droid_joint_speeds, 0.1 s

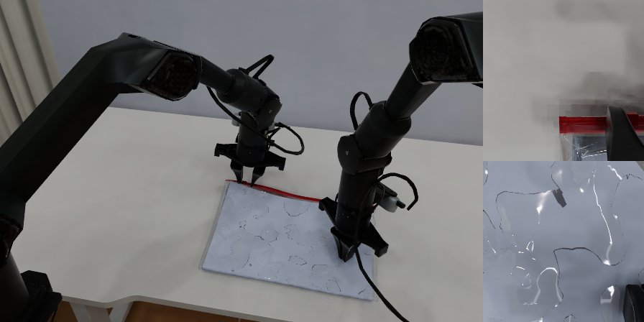R joints 31 139 -70 1 27 76, 303 -125 19, -4 -3 -100, -70 -71 5, 0. L joints -30 152 -111 18 48 -42, 453 91 35, 14 13 -98, 0 -99 -13, 17. Camera -227 -35 635, 77 15 -62, 20 -98 0

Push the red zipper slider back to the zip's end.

[0.00, 0.00, 0.00, 0.00, 0.00, 0.00, 1.00, -0.04, 0.07, -0.12, 0.01, 0.07, -0.07, 0.84]
